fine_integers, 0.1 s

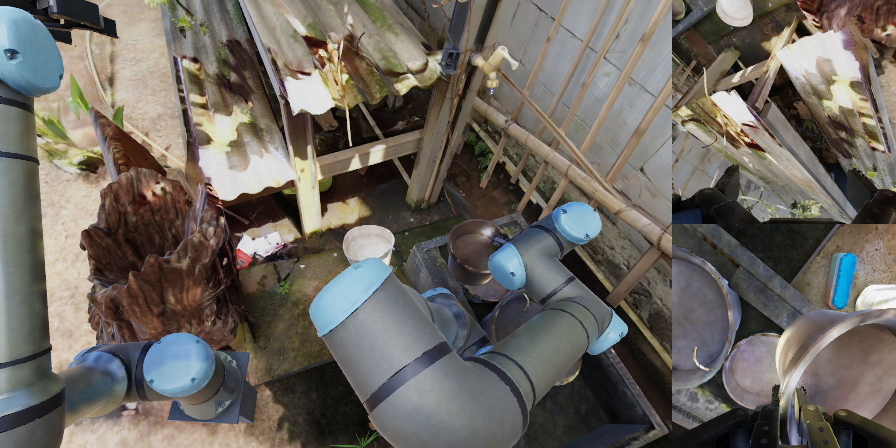R 312 -411 416, 27 2 -96, 48 86 16, 13. L 374 386 956, 67 -29 -68, 16 96 -24, 88. Camera -163 -15 1269, 55 4 -83, 5 -100 -1
31170,-41082,41564,7550,27782,1349,1311,37437,38603,95557,763,23534,-3683,8759

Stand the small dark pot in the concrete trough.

30918,-42568,41204,7043,27928,1404,43,37436,38599,95543,778,23522,-3688,8760
